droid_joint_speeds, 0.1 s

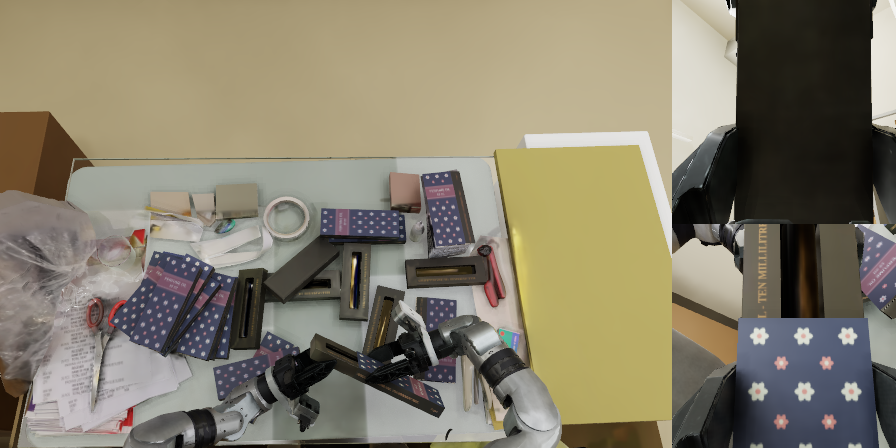R joints -53 -58 60 16 76 38 74, 210 -62 154, -29 93 -21, 58 -1 -82, 61. L joints -43 56 -92 -7 63 33 52, 232 5 170, 41 -87 28, 60 2 -80, 56. Camera 77 8 1117, 38 -2 -92, -2 -100 1

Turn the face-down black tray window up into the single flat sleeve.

[0.00, -0.01, 0.00, 0.00, 0.00, 0.01, 0.00, 0.31, 0.00, -0.08, -0.01, 0.07, 0.00, 0.00, 0.03, 0.36]
